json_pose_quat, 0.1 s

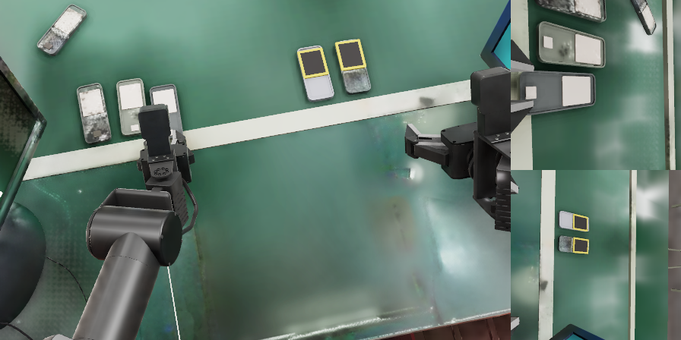R 477 -276 260, 75 2 -66, 3 -100 0, 106. L 624 138 34, 75 -2 -66, -3 -100 -1, 29. Camera 134 69 1131, 34 -7 -94, -19 -98 0
{"right": {"position": [0.477, -0.276, 0.260], "rotation": [0.004, -0.911, -0.012, -0.411], "gripper": 0.106}, "left": {"position": [0.624, 0.138, 0.034], "rotation": [0.001, 0.910, -0.017, 0.415], "gripper": 0.029}}

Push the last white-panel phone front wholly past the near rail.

{"right": {"rotation": [0.004, -0.912, -0.013, -0.411], "gripper": 0.107}, "left": {"position": [0.619, 0.132, 0.030], "rotation": [0.007, 0.909, -0.019, 0.415], "gripper": 0.015}}
